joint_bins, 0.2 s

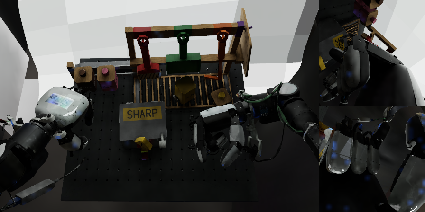R joints -34 -83 116 -79 87 85, 337 -127 157, -70 39 60, -27 -92 29, 29, tips 51 106 74, 54 53 78, 28 80 14, 41 79 -2, 54 79 -14. L joints 10 -36 43 59 15 -1, 419 167 157, -12 -62 -78, 97 -26 5, 27, tips 39 -101 74, 39 -47 76, 23 -73 15, 37 -72 0, 53 -72 -12. Camera 147 -12 851, 43 0 -90, -4 -100 -2

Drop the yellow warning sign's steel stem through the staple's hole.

done
